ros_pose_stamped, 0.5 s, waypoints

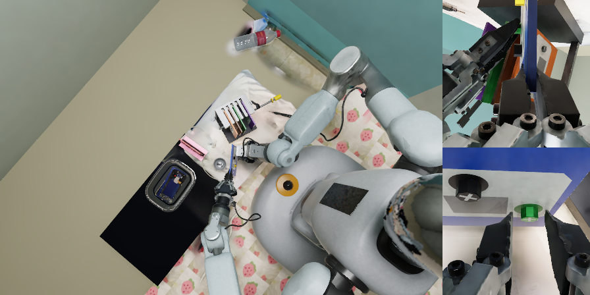R 360 18 87, 42 20 -88, 56 -82 8, 21. L 334 104 138, 36 -78 -50, 80 54 -26, 5. Camera 347 147 1286, 7 -8 -99, -78 -63 0
right_pose: {position: {x: 0.3598, y: 0.0178, z: 0.0867}, orientation: {x: -0.924, y: -0.296, z: -0.238, w: 0.034}}
right_gripper: {position: 0.0205}
left_pose: {position: {x: 0.3337, y: 0.1043, z: 0.1378}, orientation: {x: 0.351, y: 0.793, z: -0.330, w: 0.374}}
left_gripper: {position: 0.0049}

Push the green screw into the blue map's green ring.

right_pose: {position: {x: 0.3552, y: 0.0143, z: 0.0889}, orientation: {x: -0.924, y: -0.296, z: -0.238, w: 0.035}}
right_gripper: {position: 0.0232}
left_pose: {position: {x: 0.3493, y: 0.1153, z: 0.1460}, orientation: {x: 0.306, y: 0.796, z: -0.378, w: 0.361}}
left_gripper: {position: 0.0000}
